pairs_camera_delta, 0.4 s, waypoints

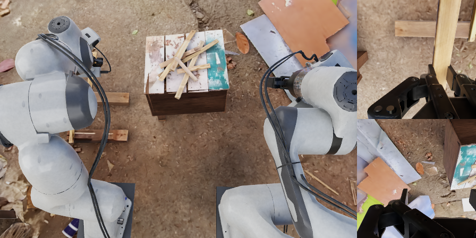R 317 -108 839, 3 -18 98, -100 -5 2, 88. L -362 -207 1202, 0 23 97, -100 1 -1, 21. Camera 1402, -1 -32 -95

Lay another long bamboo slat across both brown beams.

R: position x=+0 y=+0 z=+0 grip=-1 | L: position x=-83 y=+93 z=+121 rotation rx=+0.4 ry=+0.4 rz=+0.1 grip=-21
